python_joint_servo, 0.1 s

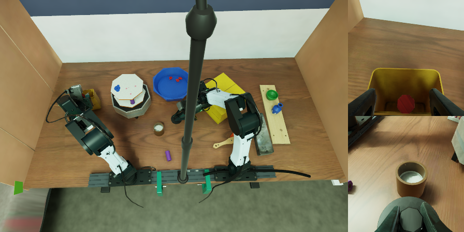R joints 23 110 65 -36 -66 -79, 272 18 111, -28 85 -45, 95 30 -1, 19. L joints 41 100 49 26 30 13, 400 499 145, 90 17 -40, 19 -98 -1, 50. Camera -189 46 992, 47 -1 -88, -4 -100 0
right.servo_j([0.397, 1.913, 1.137, -0.624, -1.143, -1.382])
right.gripper.move(0.019)
left.servo_j([0.709, 1.751, 0.849, 0.447, 0.516, 0.219])
left.gripper.move(0.050)

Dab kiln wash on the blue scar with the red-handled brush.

right.gripper.move(0.000)
left.gripper.move(0.046)
